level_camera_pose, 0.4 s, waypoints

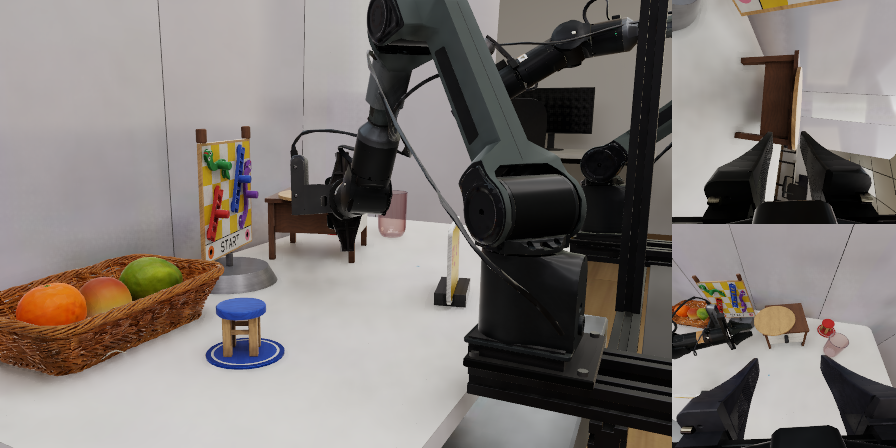R 231 1 1170, -83 53 19, 23 0 97, 79. L 0 163 1077, -19 22 96, -5 -98 22, 35. Camera 282, 0 18 98, 100 0 0
R558500543417553519523500597079 L500541519481522596495402522035

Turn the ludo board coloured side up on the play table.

R558500543417553519523500597080 L496539529481506598499400506034
